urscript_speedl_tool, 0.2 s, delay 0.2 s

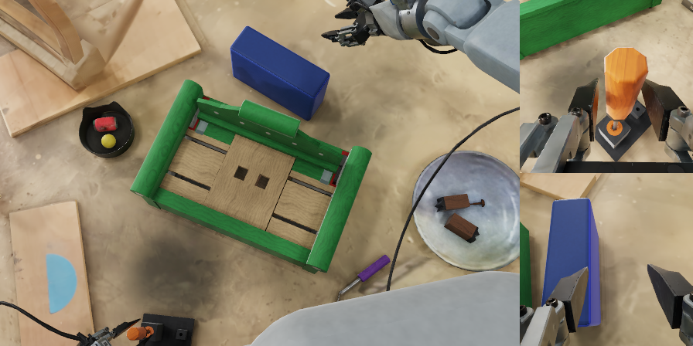R 148 971 585, -56 74 37, 55 1 83, 52. L -216 1017 -14, 57 65 51, 65 2 -76, 35. Camera 1221, 0 96 27, 100 0 0

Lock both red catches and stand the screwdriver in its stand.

speedl(in_tool([0.000, 0.000, 0.000, 0.00, 0.00, 0.00]), a=5) # right
rq_move(125) # right
speedl(in_tool([0.027, -0.001, -0.022, 0.00, 0.00, 0.00]), a=5) # left
rq_move(233) # left
